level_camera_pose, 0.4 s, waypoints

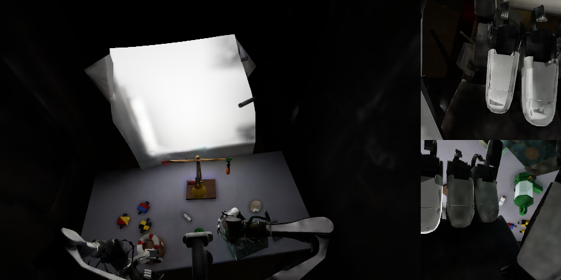R 98 1020 313, -10 87 -48, 10 -47 -88, 63, tips 42 112 68, 44 24 76, 27 72 3, 40 72 -13, 54 69 -27. L -245 1079 209, 65 60 47, 18 48 -86, 38, tips 30 -95 68, 27 -31 71, 28 -67 7, 43 -64 -4, 59 -60 -15. Camera 1175, -2 76 65, 100 3 0
R525755328490587452510453412063t500500500i500500500m500500500r500500500l500500500 L439770302565560547518548414038t500500500i500500500m500500500r500500500l500500500

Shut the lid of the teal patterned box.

R523757331493584446509446416067 L442770303560561551531541414036i500499500
